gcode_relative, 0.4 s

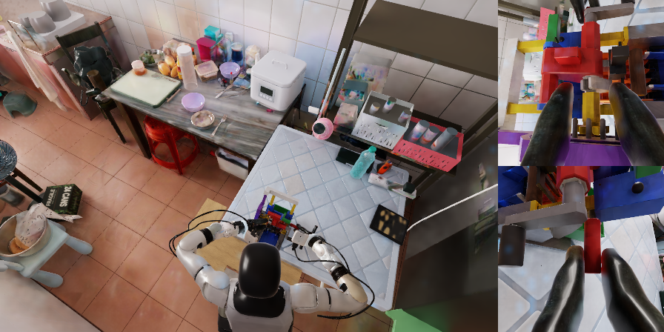R 304 -161 117, 73 50 -47, 66 -32 68, 13. L 300 -17 142, 32 -90 -29, -35 17 -92, 30. Camera -139 36 1199, 57 3 -82, 8 -100 2

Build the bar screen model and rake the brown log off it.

T1 G91 G1 X0.0 Y0.0 Z0.0 A0.0 B0.0 C0.0 S0.0
T2 G91 G1 X-3.1 Y14.2 Z16.1 A-1.8 B1.5 C1.0 S30.6
